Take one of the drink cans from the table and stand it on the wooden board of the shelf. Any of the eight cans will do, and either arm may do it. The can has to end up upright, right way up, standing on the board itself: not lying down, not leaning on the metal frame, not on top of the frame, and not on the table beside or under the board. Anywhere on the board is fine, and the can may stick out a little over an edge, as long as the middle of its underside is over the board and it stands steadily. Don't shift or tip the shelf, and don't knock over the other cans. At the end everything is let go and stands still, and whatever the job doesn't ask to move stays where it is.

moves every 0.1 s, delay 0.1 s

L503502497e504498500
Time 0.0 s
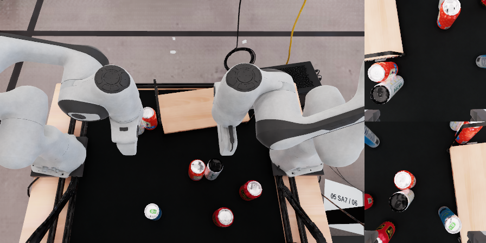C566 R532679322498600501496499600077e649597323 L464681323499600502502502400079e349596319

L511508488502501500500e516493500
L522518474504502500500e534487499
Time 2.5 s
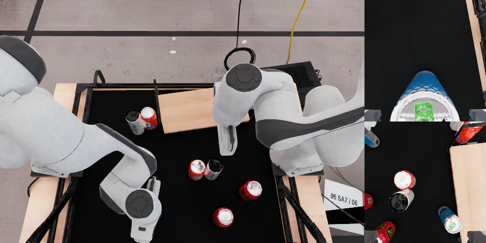C566 R532679322498600501496499600077e649597323 L476734264500600500484500401078e414596307

L501508500
L501508499
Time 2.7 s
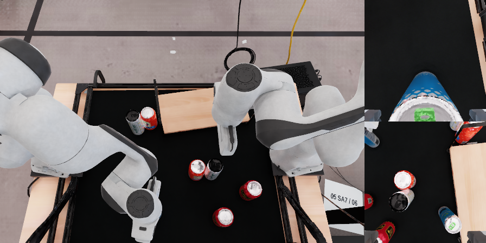C566 R532679322498600501496499600077e649597323 L476736264500600500484500401078e416597307

L501506499
L502505499
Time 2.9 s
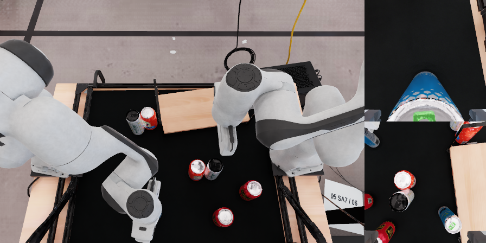C566 R532679322498600501496499600077e649597323 L476737264500600500484500401078e417598307

L501505500
L501505499500499500460
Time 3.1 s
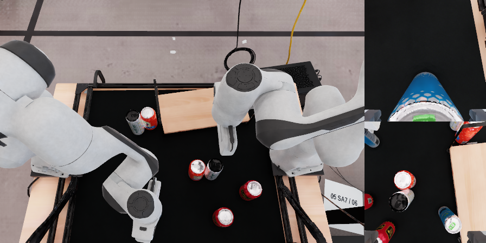C566 R532679322498600501496499600077e649597323 L476738264500600500484500401078e418598306

L501503499500499500460
L502500499500500500460
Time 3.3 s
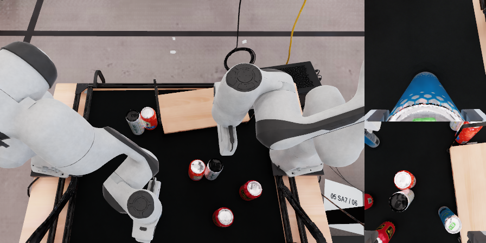C566 R532679322498600501496499600077e649597323 L476739264500600500485500401058e419598306

L501500500500500500460
L501500500500500500460
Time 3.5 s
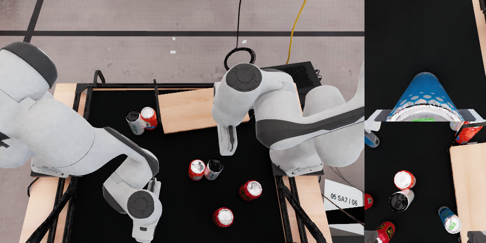C566 R532679322498600501496499600077e649597323 L476739264500600500485500401053e419598306

L501500500500500500460
hold
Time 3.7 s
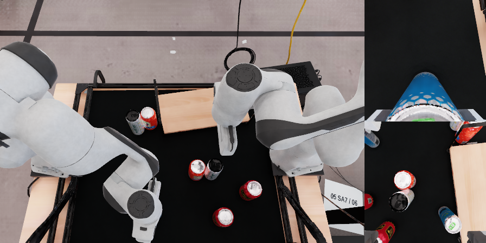C566 R532679322498600501496499600077e649597323 L476739264500600500485500401053e419598306

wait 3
L500489500
L500477500
L501461507
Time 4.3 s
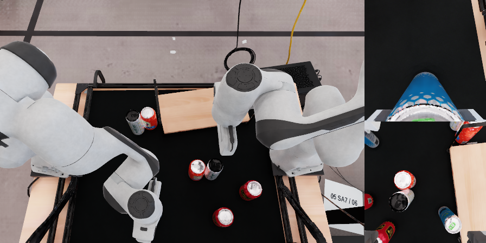C566 R532679322498600501496499600077e649597323 L476736264500600500485500401053e417597307

L501455514
L504467525
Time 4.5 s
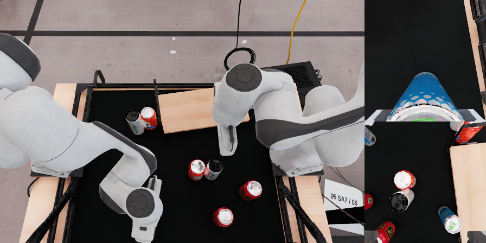C566 R532679322498600501496499600077e649597323 L477728265500600500485500401053e409594309

L506482530
L507491533
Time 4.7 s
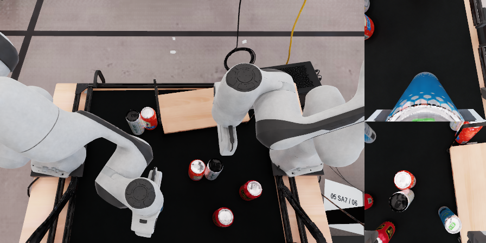C566 R532679322498600501496499600077e649597323 L478721271500600500485500401053e402592311

L508494533
L508495533
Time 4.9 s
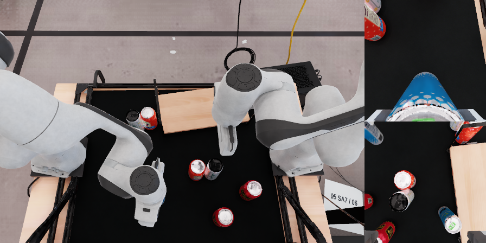C566 R532679322498600501496499600077e649597323 L480720278500600500485500401053e401591312

L508500534
L505501522
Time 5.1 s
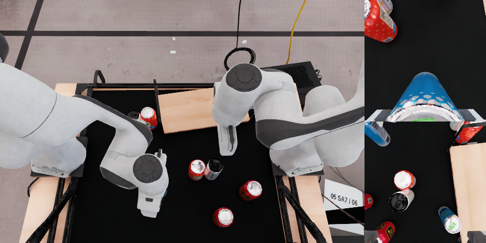C566 R532679322498600501496499600077e649597323 L482719285500600500485500401053e399591314

L505499520
L505499524
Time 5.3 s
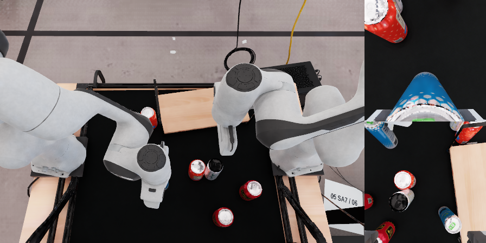C566 R532679322498600501496499600077e649597323 L483720290500600500485500401053e400591315

L509499537
L506499525
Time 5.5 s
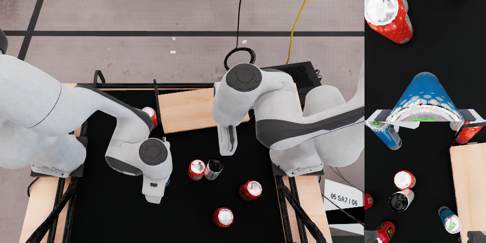C566 R532679322498600501496499600077e649597323 L484719296500600500485500401053e400591316

L505499519
L506499523
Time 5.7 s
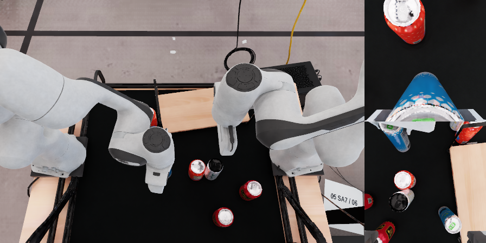C566 R532679322498600501496499600077e649597323 L485719301500600500485500401053e400591317

L510500537
L506500525
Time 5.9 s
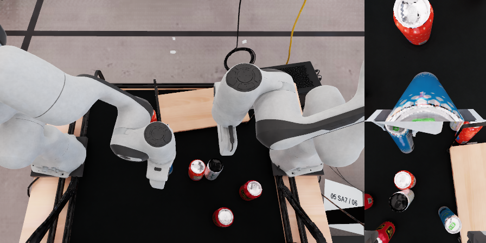C566 R532679322498600501496499600077e649597323 L487719307500600500485500401053e400591318

L506500519
L507500523
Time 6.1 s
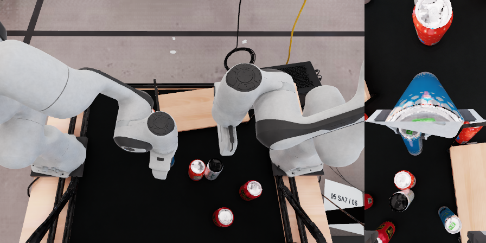C566 R532679322498600501496499600077e649597323 L488719312500600500485500401053e401591319

L511500537
L507501524
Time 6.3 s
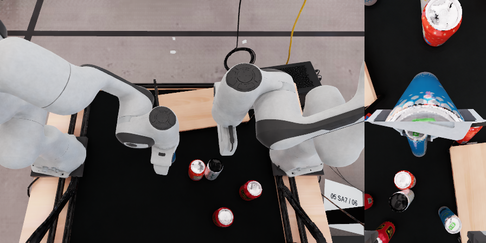C566 R532679322498600501496499600077e649597323 L490719319500600500485500401053e402591320

L506500519
L507499524
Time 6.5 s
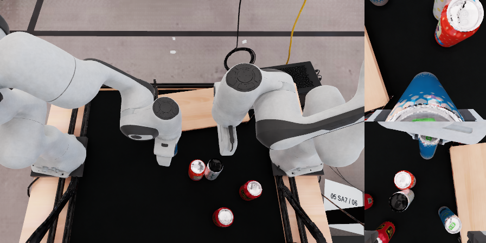C566 R532679322498600501496499600077e649597323 L491719323500600500485500401053e403591321

L510499538
L507500524
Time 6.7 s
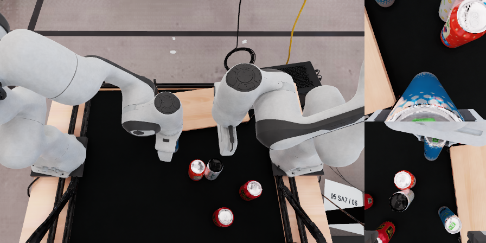C566 R532679322498600501496499600077e649597323 L492719330500600500485500401053e404592322

L506501517
L508500523
